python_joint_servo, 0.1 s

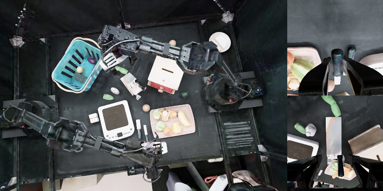R joints -19 40 -48 10 111 47, 126 1 189, -23 -15 -96, 48 -88 2, 55. L joints -24 54 -49 9 90 65, -199 -54 60, 17 1 -98, -4 100 0, 13. Camera -117 -45 898, 17 -2 -98, -12 -99 0
right.servo_j([-0.339, 0.690, -0.839, 0.169, 1.929, 0.814])
right.gripper.move(0.055)
left.servo_j([-0.421, 0.942, -0.860, 0.150, 1.562, 1.131])
left.gripper.move(0.013)

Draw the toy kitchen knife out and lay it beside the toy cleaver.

right.servo_j([-0.338, 0.680, -0.832, 0.168, 1.922, 0.814])
left.servo_j([-0.427, 0.942, -0.856, 0.150, 1.558, 1.127])
left.gripper.move(0.006)
